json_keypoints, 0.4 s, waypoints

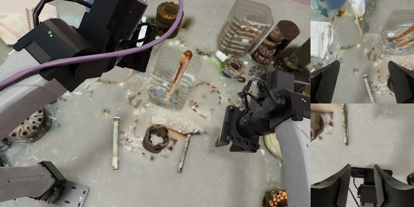R 237 -205 181, 17 9 -98, 1 -100 -9, 40. L 335 133 319, 84 4 -54, 2 -100 -4, 86. Camera 0 17 709, 49 0 -87, 27 -95 15
{"right": {"points": [217.6, -215.6, 299.2, 237.2, -174.9, 184.1, 237.8, -234.6, 178.7]}, "left": {"points": [233.7, 128.2, 384.5, 335.6, 79.9, 317.5, 333.4, 185.5, 321.5]}}

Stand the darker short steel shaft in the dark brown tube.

{"right": {"points": [274.9, -136.8, 187.3, 264.9, -105.8, 68.1, 262.0, -164.7, 67.6]}, "left": {"points": [225.9, 277.9, 406.9, 280.5, 223.4, 300.6, 283.0, 330.4, 300.8]}}
